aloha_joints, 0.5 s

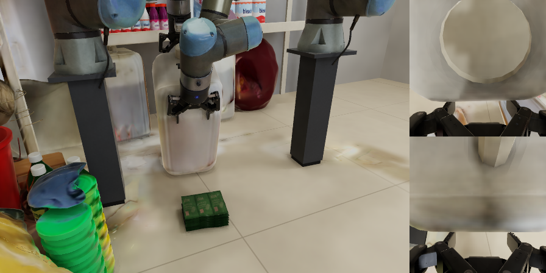R joints 190 -43 115 -152 -123 -70, -74 100 277, 56 -6 -83, -11 -99 0, 88. L joints -137 -100 -154 -5 99 -39, 166 74 406, 25 -3 -97, 11 99 0, 88. Camera -839 280 576, 88 -25 -42, -29 -96 -3
[-2.384, -1.747, -2.686, -0.082, 1.734, -0.673, 1.00, 3.316, -0.754, 2.013, -2.657, -2.144, -1.224, 1.00]

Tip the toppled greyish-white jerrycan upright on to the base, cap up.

[-2.330, -1.755, -2.663, -0.123, 1.691, -0.625, 1.00, 3.314, -0.755, 2.015, -2.661, -2.143, -1.226, 1.00]
